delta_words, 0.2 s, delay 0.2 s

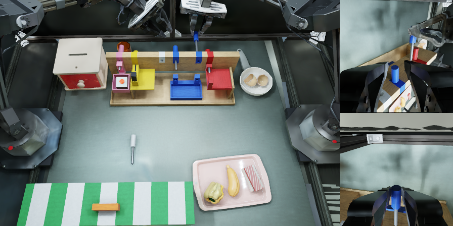R 97 664 646, -17 98 -13, 98 18 2, 16. L -8 625 615, 73 67 -11, 68 -73 0, 24. Camera 770, 0 90 44, 100 -1 0

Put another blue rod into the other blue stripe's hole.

R up 10 near 2 tipleft 1 close 16 L right 0 close 1
